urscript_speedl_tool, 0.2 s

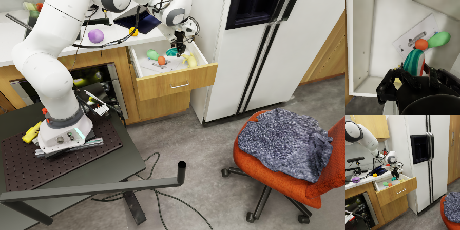R 18 750 1089, -10 99 10, -52 -14 84, 66. Camera 829, 0 78 63, 100 0 0

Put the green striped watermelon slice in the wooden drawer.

speedl(in_tool([0.014, -0.039, 0.118, 0.04, 0.05, -0.20]), a=5)
rq_move(178)
